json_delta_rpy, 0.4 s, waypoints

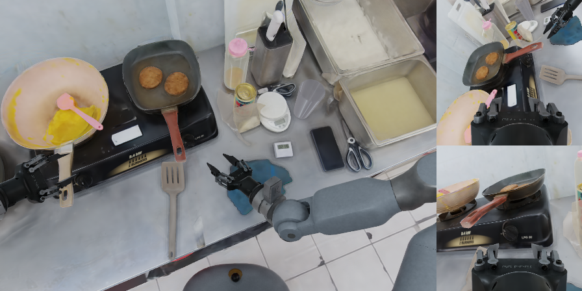R 465 74 128, 70 62 -36, 54 -79 -30, 61. L 398 428 325, 59 -45 -67, -81 -30 -51, 51. Camera 154 81 1064, 36 -1 -93, -3 -100 0

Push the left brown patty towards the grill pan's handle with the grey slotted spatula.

{"right": {"position": {"x": -11.9, "y": -75.1, "z": 59.3}, "rotation": {"roll": -10.6, "pitch": -6.2, "yaw": 12.9}}, "left": {"position": {"x": 3.4, "y": -86.4, "z": -48.0}, "rotation": {"roll": 16.4, "pitch": 1.7, "yaw": -21.0}}}
